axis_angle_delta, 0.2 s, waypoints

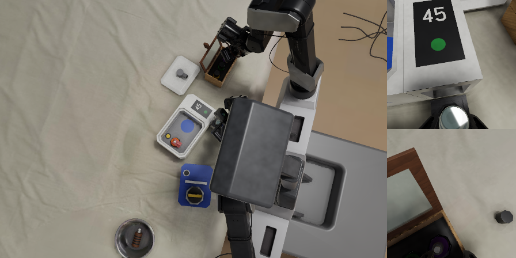R 232 -410 94, 25 -23 -94, -68 -73 0, 24. L 200 -148 63, 34 -19 -92, -50 -87 0, 24. Camera 235 71 1062, 5 -17 -98, -96 -28 0

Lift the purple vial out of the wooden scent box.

right position: 0.6 1.2 0.1; rotation: -0.08 -0.42 -0.90 0.6; gripper: 2.2
left position: 0.0 0.0 0.0; gripper: 1.1
